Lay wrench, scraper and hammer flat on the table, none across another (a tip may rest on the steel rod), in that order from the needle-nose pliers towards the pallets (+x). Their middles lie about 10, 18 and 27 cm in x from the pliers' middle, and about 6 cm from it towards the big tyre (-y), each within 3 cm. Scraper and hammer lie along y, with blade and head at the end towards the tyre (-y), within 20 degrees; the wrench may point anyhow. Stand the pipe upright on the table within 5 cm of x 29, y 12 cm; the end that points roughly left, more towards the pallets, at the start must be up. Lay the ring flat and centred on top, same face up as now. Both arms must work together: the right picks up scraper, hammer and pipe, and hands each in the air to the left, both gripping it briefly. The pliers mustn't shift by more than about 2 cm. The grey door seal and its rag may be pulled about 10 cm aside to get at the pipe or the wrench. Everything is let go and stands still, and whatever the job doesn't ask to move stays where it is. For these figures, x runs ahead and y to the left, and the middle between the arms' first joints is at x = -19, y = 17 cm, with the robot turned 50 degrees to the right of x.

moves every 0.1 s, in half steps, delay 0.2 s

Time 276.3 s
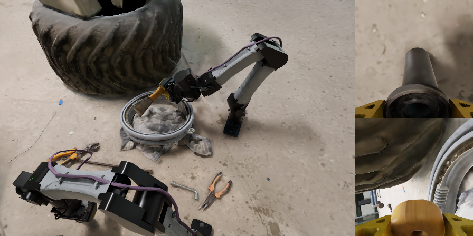C549 R487665434425540553536592482035 L431680301502600500599498486047

R484448496496500522490 L501490498
R487462498497500514490 L501492498
R492480498498500508490 L503496499
R498496499
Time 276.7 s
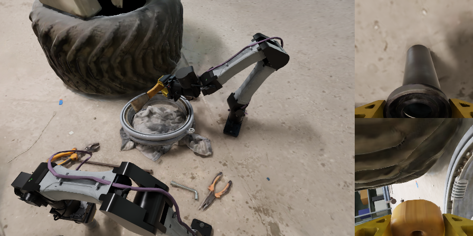C549 R484659433421533553527594481035 L431680300501600500599499486047

hold
R500506500
R500506500
R502506501
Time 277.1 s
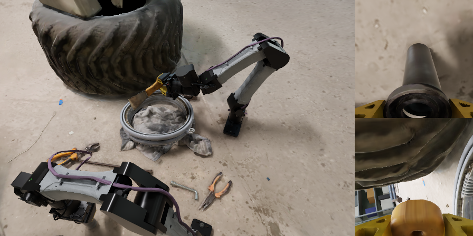C549 R484657433421531552524595480035 L431679300501600500599499486047

R502506501
R500506500
R500506500
R500506500
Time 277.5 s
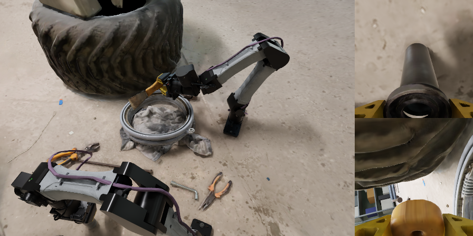C549 R484657433421531552524595480035 L431679300501600500599499486047

R500504500
R500504500
R500504500
R500504500
R500504500
R500504500 L501500503
R500504500 L502500505
R500504500 L505500507
R500504500 L506502505
L506504505
L506506505
L507508504
L507510504
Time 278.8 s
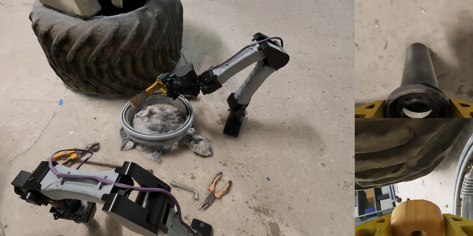C549 R484657433421531552524595480035 L431678300500600500599500486047

L505508503
L499504502
hold
L497500501
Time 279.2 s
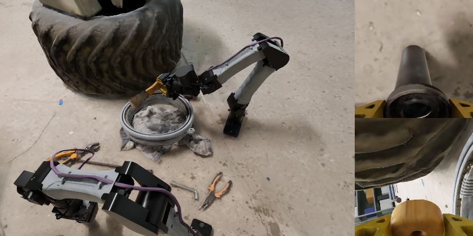C549 R484657433421531552524595480035 L433679301502600500599498486047

L496500503
hold
hold
hold
hold
